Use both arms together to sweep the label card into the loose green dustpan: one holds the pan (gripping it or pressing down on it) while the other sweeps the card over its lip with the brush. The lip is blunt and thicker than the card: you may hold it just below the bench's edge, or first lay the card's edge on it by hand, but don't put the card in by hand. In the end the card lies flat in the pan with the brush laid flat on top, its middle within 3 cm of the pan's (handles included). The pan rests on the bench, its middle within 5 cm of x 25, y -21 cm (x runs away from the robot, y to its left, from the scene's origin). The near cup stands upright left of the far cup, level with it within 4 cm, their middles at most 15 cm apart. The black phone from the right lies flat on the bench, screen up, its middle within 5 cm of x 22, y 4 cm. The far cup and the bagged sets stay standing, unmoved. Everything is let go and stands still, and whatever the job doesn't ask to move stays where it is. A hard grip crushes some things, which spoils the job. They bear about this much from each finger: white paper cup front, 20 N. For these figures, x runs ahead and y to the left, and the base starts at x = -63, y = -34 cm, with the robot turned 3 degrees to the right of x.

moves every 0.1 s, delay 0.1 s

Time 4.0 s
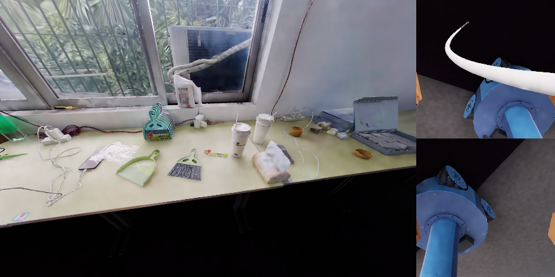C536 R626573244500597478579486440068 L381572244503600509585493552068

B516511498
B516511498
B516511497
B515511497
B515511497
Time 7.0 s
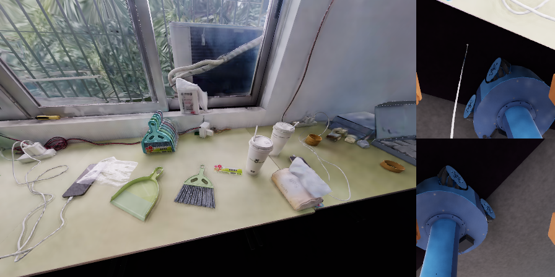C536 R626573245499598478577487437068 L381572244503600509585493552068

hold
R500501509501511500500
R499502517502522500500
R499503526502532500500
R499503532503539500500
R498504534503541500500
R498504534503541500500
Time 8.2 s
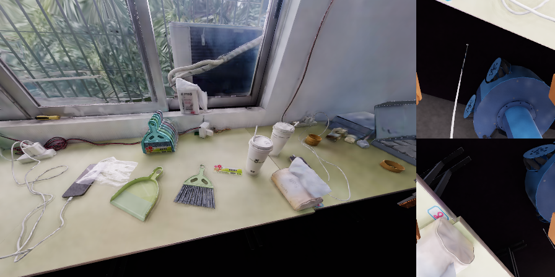C536 R625576278484599506444496417068 L381572244503600509585493552068

R499503534504541500500
R499503533504541500500
R499504534503541499500
R499503528502533499500
R499502522502525500500
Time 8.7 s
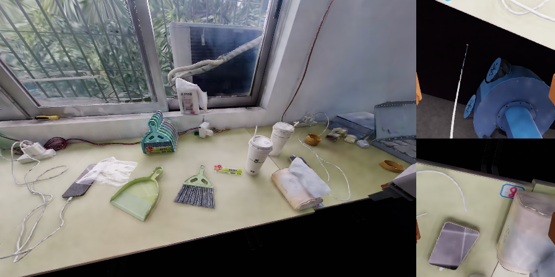C536 R624577293494598519405499470068 L381572244503600509585493552068

R500502512501513500500
R500501503
hold
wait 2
R500505517503500500500
R499509534506501501500
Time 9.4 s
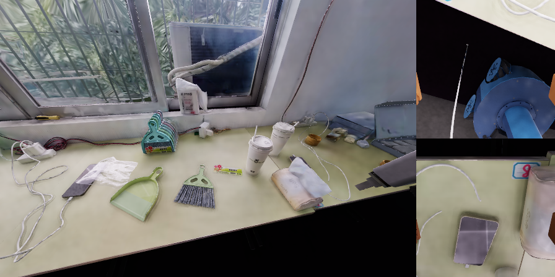C536 R624578299496597522402500482068 L381572244503600509585493552068

R499514551508502501489
R499518563510502501489
R497520566511502501489
R498520566511502501492
R498519566511502501490
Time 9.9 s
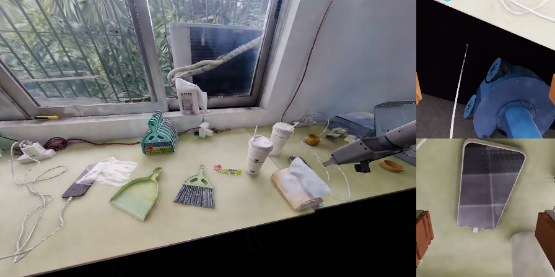C536 R624587334494590542401500486050 L381572244503600509585493552068

R498519566510502501492
R497521564510502501490
R495522563510502502492
R497529546507501501495
R496535529504500501500
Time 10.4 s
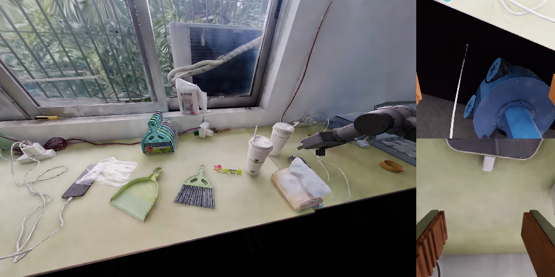C536 R623598363494583556401500490038 L381572244503600509585493552068

R497534513
R498530504
R499517501
R499505500
hold
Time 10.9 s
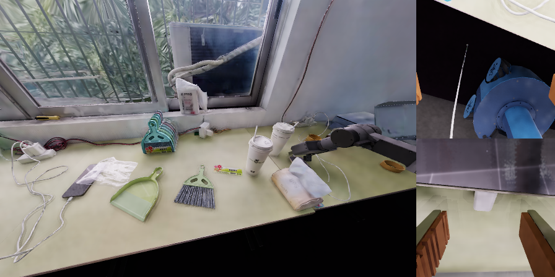C536 R622610366494582557401499490037 L381572244503600509585493552068

hold
R501501501
R501501502
R500501502
R500502501
R500503500
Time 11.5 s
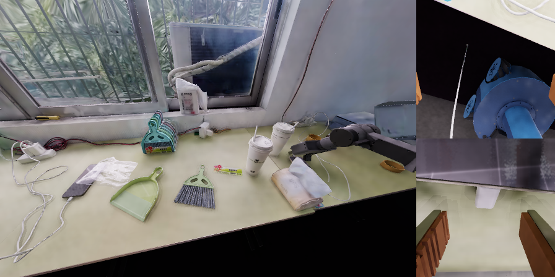C536 R623610367494582557401500490037 L381572244503600509585493552068

R500503500
R500502500
R500503500
R500502500
R500502500
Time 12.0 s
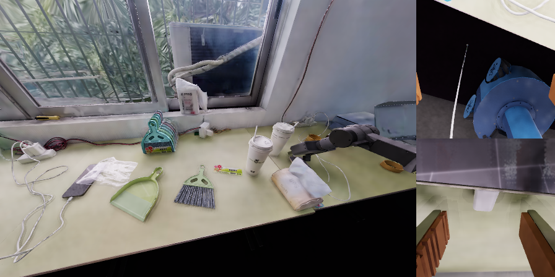C536 R622611367494582557401499490037 L381572244503600509585493552068

R500502500
R501503500
R501503500
R500500500
hold
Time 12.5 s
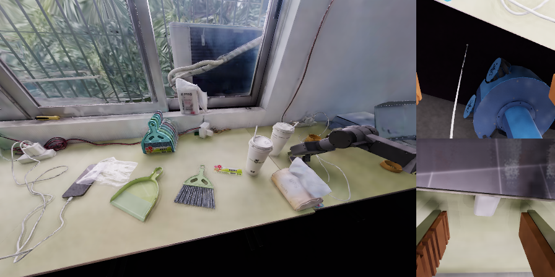C536 R622611367494582557401499490036 L381572244503600509585493552068

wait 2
R501500497
R501500493
R502499489
R502499487
R503499479
R504500473500499499500
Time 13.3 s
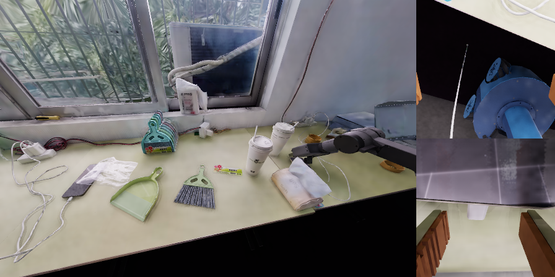C536 R621610361493581558401499489036 L381572244503600509585493552068

R506501470
R506501469500499500500
R506501469
R506501469500499500500
R506501469
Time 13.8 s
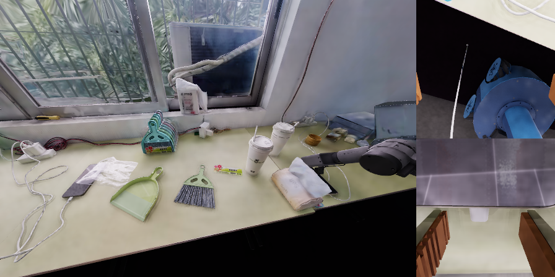C536 R623610345492581558401499486036 L381572244503600509585493552068

R506501469500499500500
R505501472
R506501474500499500500
R505500479
R505500484
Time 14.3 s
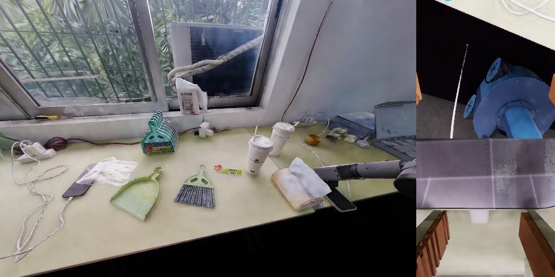C536 R625610331490581558401499484036 L381572244503600509585493552068

R503501489
R502501492
R501491496504502504500
R500482499509504509500
R501471498516506516500
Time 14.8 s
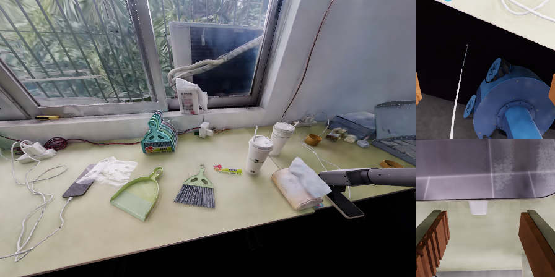C536 R626607328487577563401494487036 L381572244503600509585493552068

R501463495520508522500
R505463489519509523500
R507467486517509522500
R512473487516510521500
R516476488515510521500
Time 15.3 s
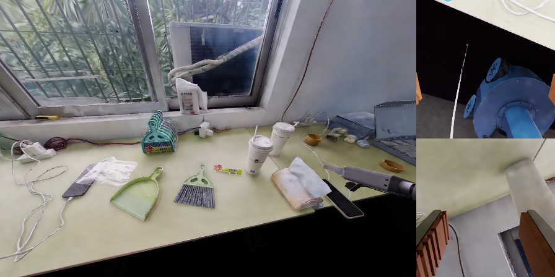C536 R627588323473542587410456494036 L381572244503600509585493552068

R516482488513508519500
R516486489512507520500
R510490486511504520500
R505493483510503520500
R499499478509502521500
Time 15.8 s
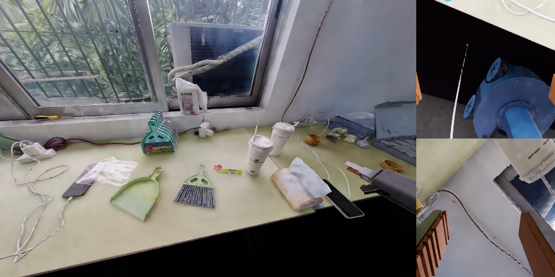C536 R633579315473508596435425488036 L381572244503600509585493552068

R495502475509501524500
R493511469506501526500
R491518464504501527500
R491532456500502528500
R492542450496504529500
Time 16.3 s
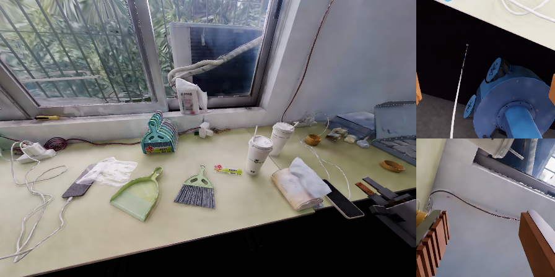C536 R630586299476489596473405482036 L381572244503600509585493552068

R495542455494505525500
R497540460493505520500
R499523478496502511500
R499507494499500503500
hold
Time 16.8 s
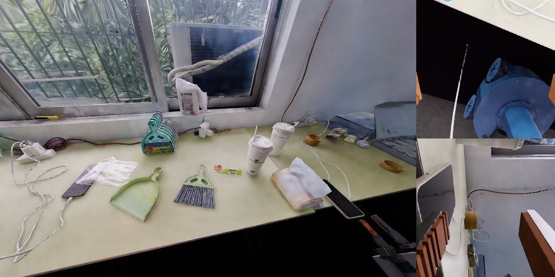C536 R628601284485491598502400491036 L381572244503600509585493552068

hold
hold
R500509499498500499500
R500518499495500499500
R498524503494500499500
R498526506494500499500
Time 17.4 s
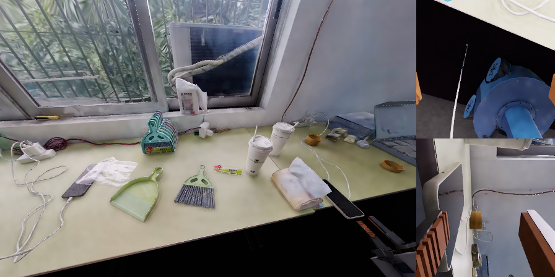C536 R628608284485498599500400498036 L381572244503600509585493552068

R496516515497500500500
R496505524
R496501526500500500488
R496500524500500500488
R498499513500500500471
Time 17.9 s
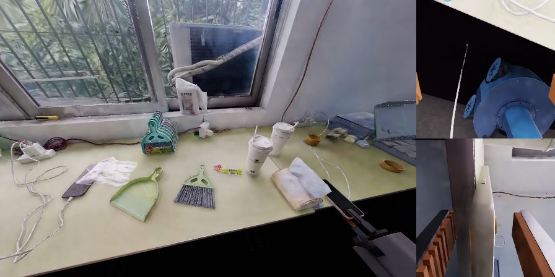C536 R626611294485500599500400500026 L381572244503600509585493552068

R499499504500500500474
R500500500500500500491
R500500500500500500491
R500500500500500500491
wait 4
R500496497
R501491493
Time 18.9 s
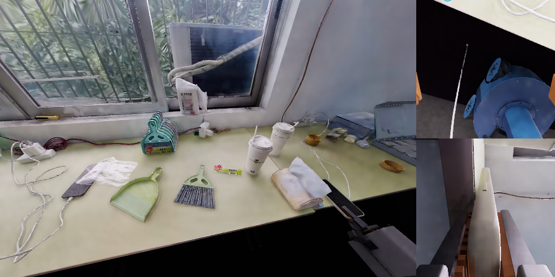C536 R626610295485500599500400500010 L381572244503600509585493552068

R502492475501500500491
R502496459502500501491
R494501445503499501491
R486505437504497501491
R469507444503495501491
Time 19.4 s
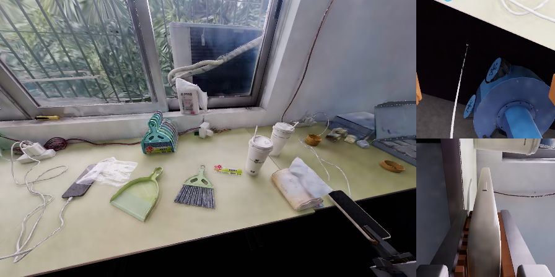C536 R624608273483494598501400494010 L381572244503600509585493552068

R455507453501494501491
R445505463500493501491
R439505470500492501491
R437504475500491501491
R436503477500491501491
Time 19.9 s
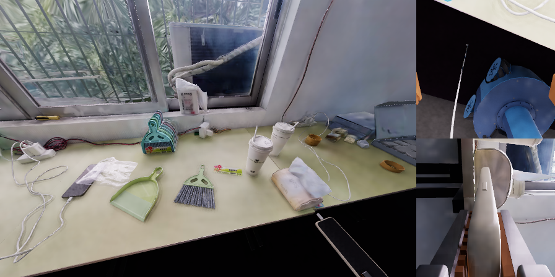C536 R596612254469493595501400493010 L381572244503600509585493552068

R436502478500491501491
R436501478499492501491
R436500476499491501491
R437499475500491501491
R438498475500491501491
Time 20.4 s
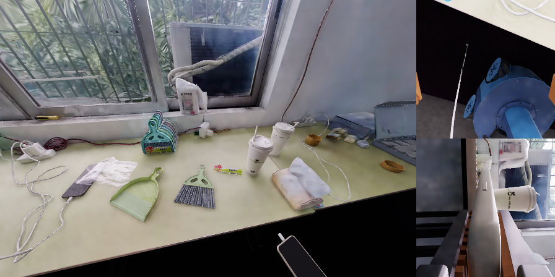C536 R562612241454493588502400493010 L381572244503600509585493552068

R437496474499490501491
R438494474499489500491
R438492474500489501491
R438490474500489501491
R438489474500488501491
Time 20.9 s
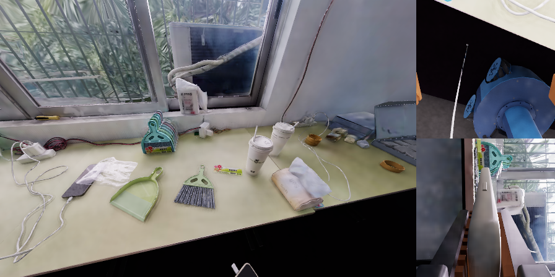C536 R526609225435494576504400495010 L381572244503600509585493552068

R449490479500490501491
R459491484500492500491
R479494493500496500491
R494497499
hold
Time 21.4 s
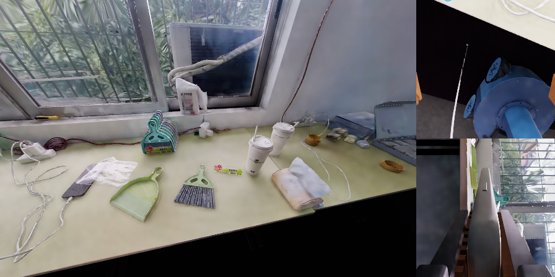C536 R513606219428493569505400495010 L381572244503600509585493552068

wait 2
B504504499
B508507498
B511511498
B514513497
B514513497
B515513497
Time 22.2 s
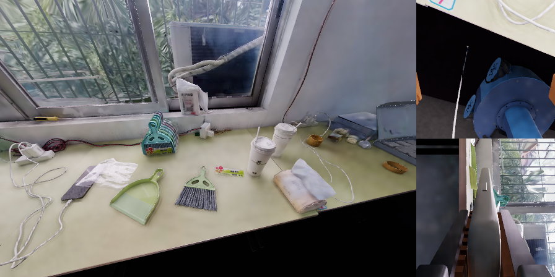C536 R512606219428493569505400495010 L381572244503600509585493552068

B514512496
B514512496
B514513496
B514513496
B515513496
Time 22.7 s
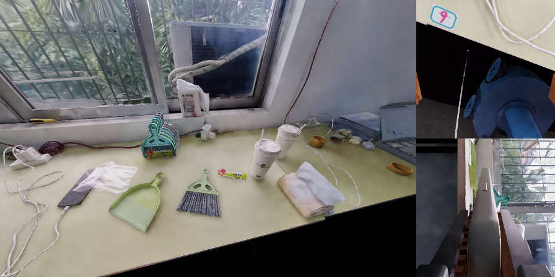C536 R512606219428493569505400495010 L381572244503600509585493552068

B515513496
B515512496
B514512496
B514512496
B514513496
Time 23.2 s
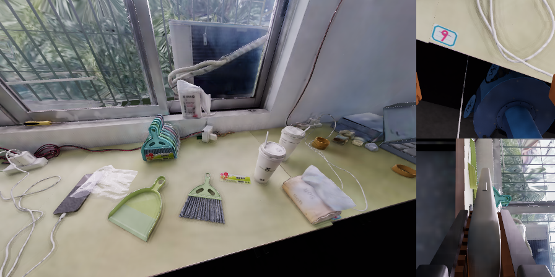C536 R512606219428493569505400495010 L381572244503600509585493552068

B514513496
B514513497
B514513497
B514513496
B514513496
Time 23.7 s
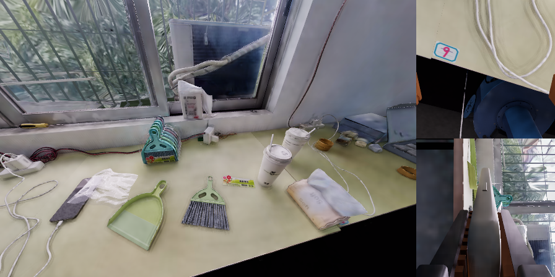C536 R512606219428493569505400495010 L381572244503600509585493552068

B514513496
B515512496
B515512496
B515512496
B514513496
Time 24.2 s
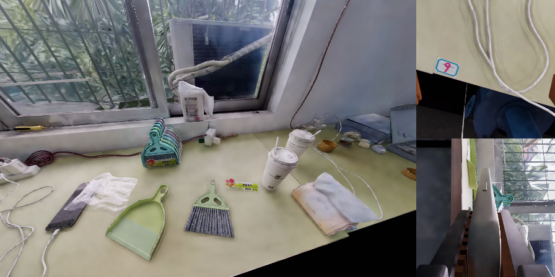C536 R512606219428493569505400495010 L381572244503600509585493552068

B514513496
B514513497
B514513497
B514513496
B514512496
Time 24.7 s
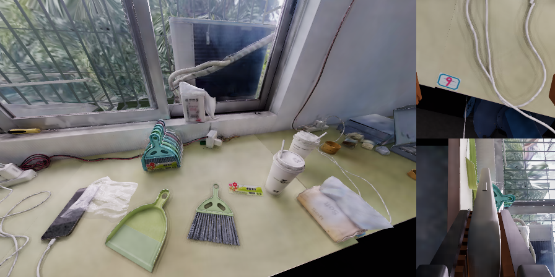C536 R512606219428493569505400495010 L381572244503600509585493552068

B514512496
B514512496
B514513496
B514513496
B514513496
